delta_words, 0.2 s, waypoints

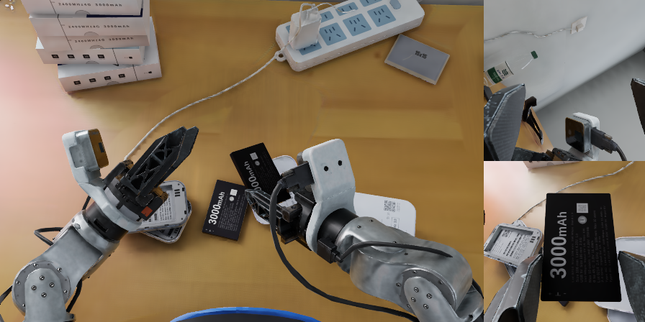R 30 638 266, -60 47 65, 80 36 48, 48. L -61 548 286, 68 -40 61, -4 -86 -51, 66. Camera 739, 0 91 43, 100 0 0

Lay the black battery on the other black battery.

R left 6 down 9 away 1 cw 1 tipright 6 close 15 L left 6 ccw 1
